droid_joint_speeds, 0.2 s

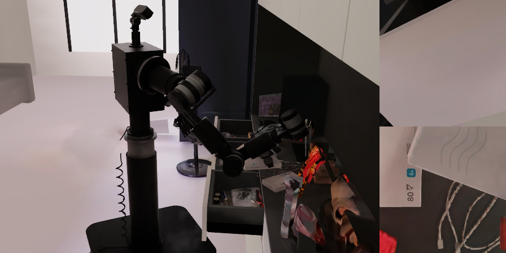R joints 117 -44 -55 -79 -84 -122 91, 451 -449 85, 34 -29 -89, -60 -80 3, 60, tips -106 -46 142, -136 -143 129, -104 -155 131, -67 -158 128. L joints -76 -66 -141 87 -68 -110 -1, 484 415 -83, 91 29 -30, 29 -96 -4, 114, tips -112 41 144, -161 174 130, -135 196 130, -109 215 121. Torso joints 71. Base. Camera -486 -1761 821, 36 87 -34, 92 -39 0

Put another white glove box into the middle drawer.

[-0.03, -0.06, 0.00, -0.18, 0.00, 0.04, 0.07, 0.49, 0.000, 0.000, 0.000, 0.000, 0.000, 0.000, 0.000, 0.000, 0.000, 0.000, 0.000, 0.000, 0.00, 0.00, 0.00, 0.00, 0.00, 0.00, 0.00, 0.00, 0.000, 0.000, 0.000, 0.000, 0.000, 0.000, 0.000, 0.000, 0.000, 0.000, 0.000, 0.000, 0.000, 0.000, 0.000, 0.00]
